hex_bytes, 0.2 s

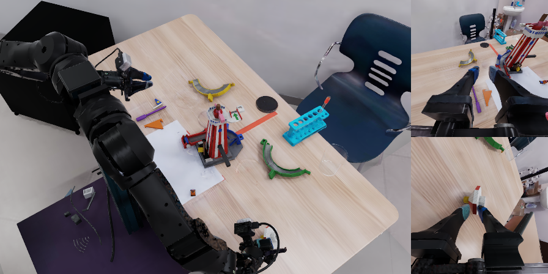R 181 1045 368, 46 64 62, 83 -55 -5, 16. L -168 891 839, 94 27 23, 24 0 -97, 20. Camera 1094, 1 82 57, 100 -1 0

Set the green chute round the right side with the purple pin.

8017FF806800800800E07800800800800800800C8E
